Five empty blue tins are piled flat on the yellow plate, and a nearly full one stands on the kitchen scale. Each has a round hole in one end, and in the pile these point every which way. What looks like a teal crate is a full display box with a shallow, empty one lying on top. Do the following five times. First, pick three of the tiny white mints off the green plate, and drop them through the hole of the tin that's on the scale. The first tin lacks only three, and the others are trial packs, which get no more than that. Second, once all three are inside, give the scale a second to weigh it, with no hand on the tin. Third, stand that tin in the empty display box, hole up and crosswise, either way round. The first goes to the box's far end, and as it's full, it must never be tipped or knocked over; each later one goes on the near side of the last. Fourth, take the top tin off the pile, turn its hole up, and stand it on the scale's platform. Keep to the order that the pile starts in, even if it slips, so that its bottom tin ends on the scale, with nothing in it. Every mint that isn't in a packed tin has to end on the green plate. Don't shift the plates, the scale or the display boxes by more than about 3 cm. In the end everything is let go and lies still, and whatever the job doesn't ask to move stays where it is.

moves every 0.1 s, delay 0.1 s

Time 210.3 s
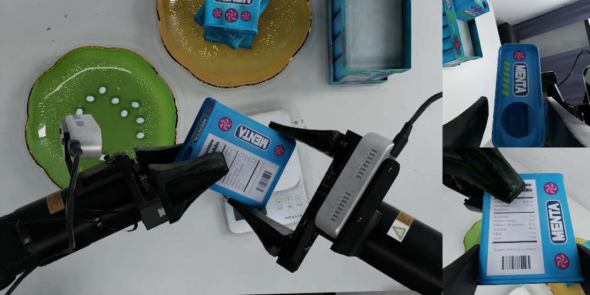C588 R504624247418536545546494588080 L495620249589524539534409477034

L500500499500500500494
L500500500500500500494
L500500499500500500494
R500500500500500500520 L500500499500500500504
R500500500500500500520
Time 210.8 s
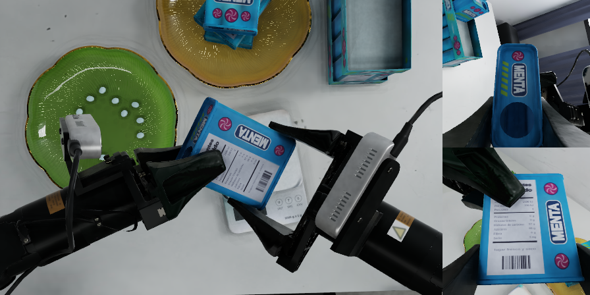C588 R504624247418536545546494588088 L495620249589524539534409477034

R500501500500500500511
hold
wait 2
R507498495
R514495491
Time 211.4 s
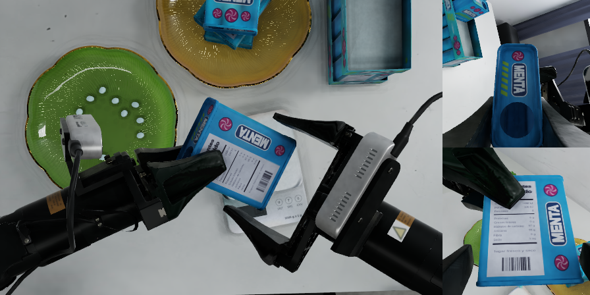C588 R505623247418535545546494588099 L495620249589524539534409477034

R522492486
R527492483
R531498483498502497500 L501506499502503503500
R534503484496504497500 L503511499505505505500
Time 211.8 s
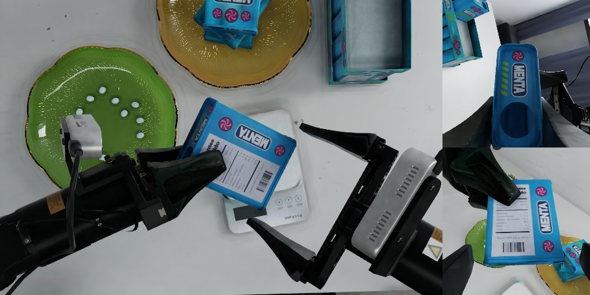C588 R513619244418534547547493588099 L495620249589524539534409477034

R532515493493508496500 L505519498510509509500
R528524501491511495500 L507525498514512512500
R525530507491514495500 L508529497516513513500
R525532511491515494500 L508530496516514514500
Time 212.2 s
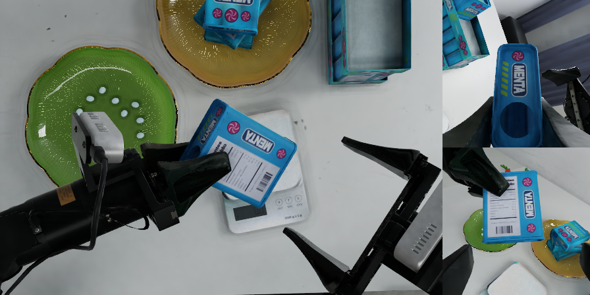C588 R522624242424542550555498584099 L497627249589530533542417462034

R526532514492517494500 L509531495516514514500
R527531516492517494500 L509531494516515514500
R526532516492517494500 L509531495516515514500
R525532516492517494500 L509530495516515513500
